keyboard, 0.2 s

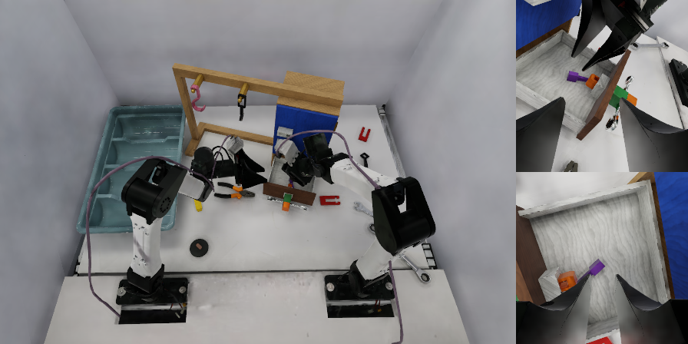R 134 863 527, -49 77 42, 48 -16 86, 25. L 23 822 507, 99 -1 14, 12 -40 -91, 59. Camera 942, 1 85 53, 100 -1 0

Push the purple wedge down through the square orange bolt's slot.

R> a1 f2 w1
